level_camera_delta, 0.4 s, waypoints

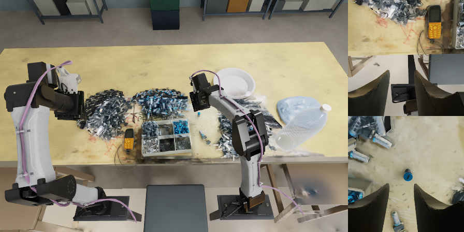R 114 814 553, -12 87 47, 96 -1 27, 35. L -369 579 361, 1 89 46, 100 0 -2, 35. Camera 895, -2 85 53, 100 2 0

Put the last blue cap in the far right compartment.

R507507504499500500501 L500500500500500500501
